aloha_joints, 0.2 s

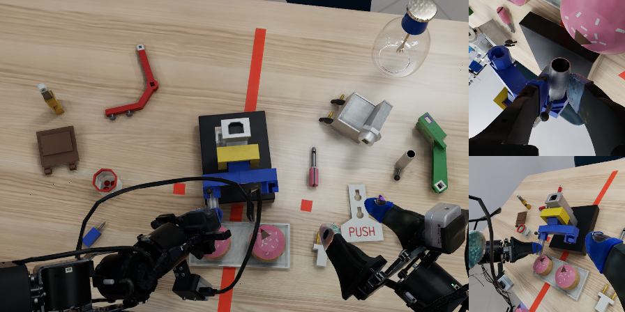R joints -51 60 11 113 73 34 2, 221 -145 243, 65 73 -22, 53 -64 -55, 90. L joints -19 -41 80 98 80 -24 18, 241 31 74, 62 -45 -64, -3 81 -59, 17. Camera 60 -25 895, 32 4 -95, 12 -99 0
[-0.340, -0.714, 1.392, 1.710, 1.405, -0.415, 0.315, 0.18, -0.894, 1.051, 0.199, 1.964, 1.266, 0.596, 0.035, 0.99]

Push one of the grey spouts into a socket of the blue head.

[-0.318, -0.753, 1.395, 1.623, 1.416, -0.156, 0.307, 0.01, -0.894, 1.051, 0.199, 1.964, 1.266, 0.596, 0.035, 1.00]
